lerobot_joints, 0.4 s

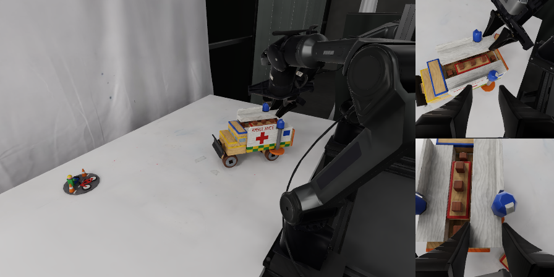R joints 26 68 -36 30 34 -45, 225 -124 159, 37 47 -80, 77 -64 -2, 39. L joints -40 66 -53 -30 46 34, 175 33 253, 23 -64 -73, -90 -43 10, 35. Camera -47 715 497, 50 -73 -47, -83 -56 0
{"right_j1.pos": 25.8, "right_j2.pos": 68.3, "right_j3.pos": -35.8, "right_j4.pos": 30.0, "right_j5.pos": 34.3, "right_j6.pos": -45.1, "right_grip.pos": 39, "left_j1.pos": -40.2, "left_j2.pos": 66.3, "left_j3.pos": -52.9, "left_j4.pos": -29.6, "left_j5.pos": 45.7, "left_j6.pos": 33.7, "left_grip.pos": 35}

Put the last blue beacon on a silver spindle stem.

{"right_j1.pos": 27.7, "right_j2.pos": 68.5, "right_j3.pos": -34.5, "right_j4.pos": 29.6, "right_j5.pos": 31.5, "right_j6.pos": -44.0, "right_grip.pos": 0, "left_j1.pos": -40.2, "left_j2.pos": 66.3, "left_j3.pos": -52.9, "left_j4.pos": -29.6, "left_j5.pos": 45.7, "left_j6.pos": 33.7, "left_grip.pos": 36}
